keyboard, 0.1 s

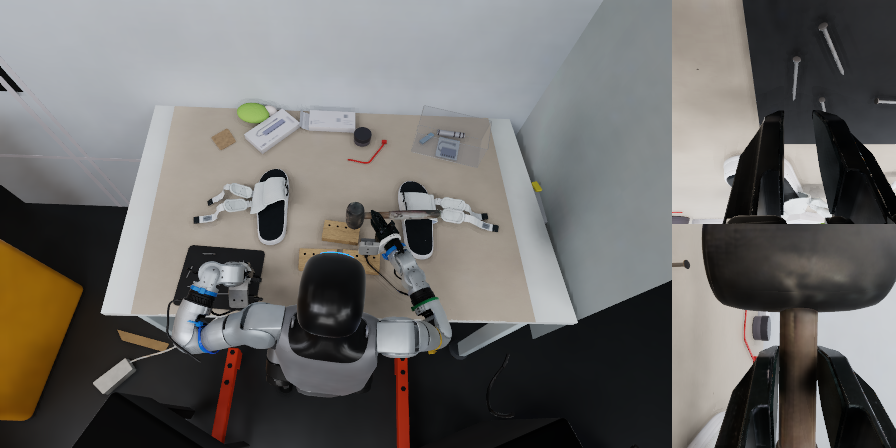R 125 930 537, -44 7 89, -2 -100 7, 20. L -230 996 379, 1 94 35, -100 0 4, 16. Camera 1037, 2 88 48, 100 -2 0

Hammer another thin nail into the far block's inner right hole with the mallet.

R> x20 L> f6
